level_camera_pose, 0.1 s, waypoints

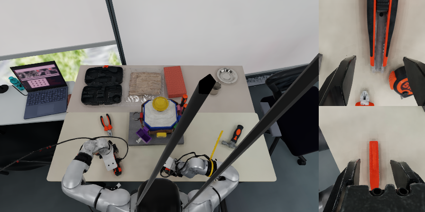R 42 930 180, -46 87 20, 39 -1 92, 38. L -242 925 237, 1 100 1, -91 1 -41, 52. Camera 981, 0 87 49, 100 0 0
R511733295454587520539499592038 L440731309501600501409501459052

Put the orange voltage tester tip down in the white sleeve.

R507739297454586521539499592037 L440731309501600500409501458052
